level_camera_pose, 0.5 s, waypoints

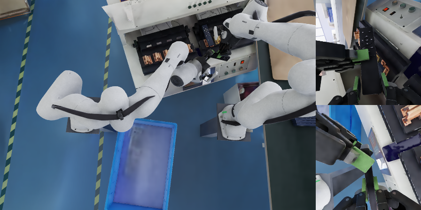R 370 1095 534, -31 90 -31, -5 31 95, 15. L 316 1085 533, 63 44 64, -31 90 -31, 44. Camera 1258, 1 98 20, 100 -1 0
R592774383469590469495531595015 L579771383563544564469590469044

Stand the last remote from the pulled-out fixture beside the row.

R607776381469591473513532594000 L574769378564544563469590469056
